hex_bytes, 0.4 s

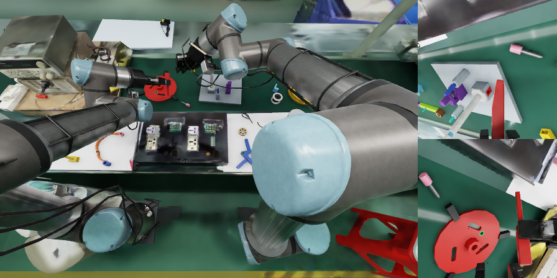R -122 515 536, -66 74 14, -71 -55 -44, 24. L -190 555 501, 66 62 43, -75 49 45, 18. Camera 753, 0 93 38, 100 0 0

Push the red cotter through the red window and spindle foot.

7FC8017FE7FB800809BB3800800800800800800FFF
